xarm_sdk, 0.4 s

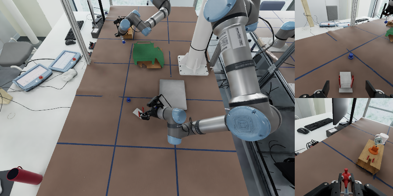R 698 -258 152, 33 -65 -69, -84 -54 11, 24. L 421 573 123, 63 -48 -61, -61 -79 0, 88. Camera 378 1109 1013, 2 -58 -82, -100 -4 -1
right.set_servo_cartesian([698.2, -257.9, 151.7, 171.1, -46.0, -50.8])
right.set_gripper_position(232)
left.set_servo_cartesian([420.7, 572.8, 122.7, -179.8, -52.2, -37.9])
left.set_gripper_position(850)

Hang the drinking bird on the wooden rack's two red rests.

right.set_servo_cartesian([665.9, -337.8, 116.4, 175.3, -71.0, -78.9])
right.set_gripper_position(0)
left.set_servo_cartesian([420.7, 572.8, 122.7, -179.8, -52.2, -38.0])
left.set_gripper_position(849)
